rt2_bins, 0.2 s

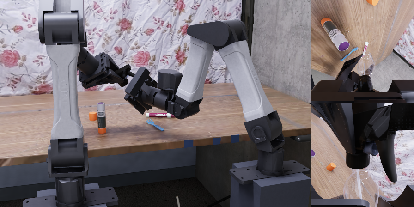R 455 -25 106, 90 43 7, 24 -62 74, 56. L 395 44 186, 39 -65 -65, 80 -11 59, 28. Camera -797 310 430, 92 -29 -26, -30 -95 0

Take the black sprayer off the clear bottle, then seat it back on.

0 126 134 139 132 120 133 202 129 124 118 132 127 125 253
